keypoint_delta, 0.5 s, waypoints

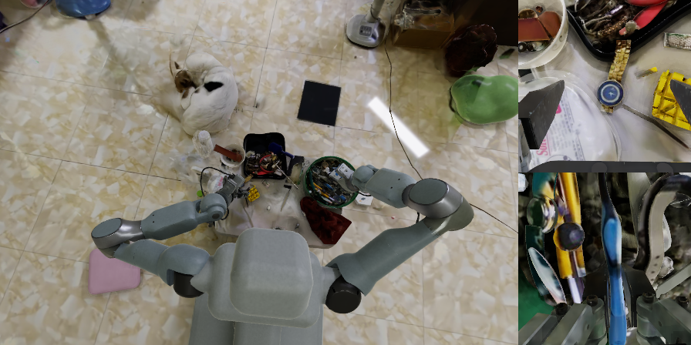R 366 1270 342, -14 98 11, 66 1 75, 13. L -71 1215 363, 28 78 55, 81 11 -58, 87. Camera 1311, 1 95 32, 100 -1 0

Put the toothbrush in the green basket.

R501477502494500495505500508 L541516500474526419520542449
